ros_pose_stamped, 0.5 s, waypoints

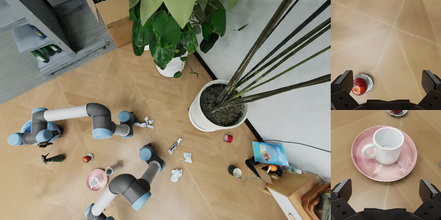R -548 -342 207, -8 68 -73, 98 18 6, 85. L -539 288 365, 1 0 -100, 93 37 1, 85. Camera 222 -190 1437, 12 19 -97, 85 -53 0
right_pose: {position: {x: -0.5483, y: -0.3416, z: 0.2070}, orientation: {x: -0.589, y: -0.721, z: -0.256, w: 0.262}}
right_gripper: {position: 0.0846}
left_pose: {position: {x: -0.5387, y: 0.2881, z: 0.3651}, orientation: {x: 0.559, y: 0.829, z: 0.003, w: 0.002}}
left_gripper: {position: 0.0848}

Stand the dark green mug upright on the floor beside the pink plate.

right_pose: {position: {x: -0.5118, y: -0.5414, z: 0.1888}, orientation: {x: -0.376, y: -0.869, z: -0.192, w: 0.258}}
right_gripper: {position: 0.0850}
left_pose: {position: {x: -0.5393, y: 0.2883, z: 0.3654}, orientation: {x: 0.556, y: 0.831, z: -0.001, w: -0.001}}
left_gripper: {position: 0.0850}
